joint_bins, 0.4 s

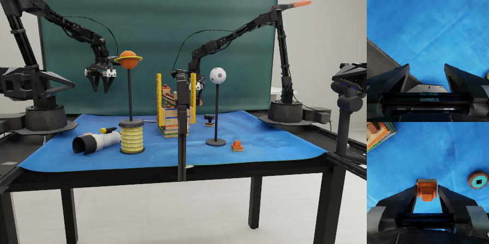R joints -24 11 15 0 66 -4, 151 -126 106, -2 -3 -100, 94 -34 -1, 30. L joints 50 -15 35 0 69 -1, 200 303 160, 1 0 -100, -64 -77 -1, 55. Camera -979 107 274, 96 -14 -22, -15 -99 0

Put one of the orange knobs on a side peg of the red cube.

112 159 82 128 143 99 88 128 128 128 128 128 128 255
